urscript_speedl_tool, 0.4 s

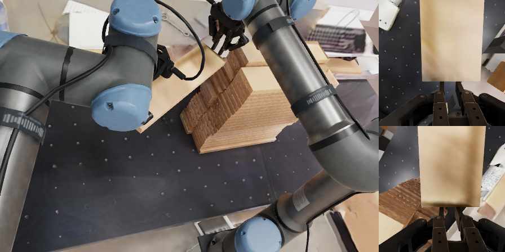R 289 599 733, -3 100 -4, -79 0 61, 20. L 45 604 425, 9 99 10, 79 -1 -61, 20. Camera 1007, 26 78 57, 95 -32 0

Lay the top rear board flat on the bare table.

speedl(in_tool([0.026, 0.034, 0.031, -0.01, -0.01, -0.09]), a=5) # right
rq_move(197) # right
speedl(in_tool([-0.033, 0.000, 0.024, 0.01, 0.01, -0.08]), a=5) # left
rq_move(195) # left
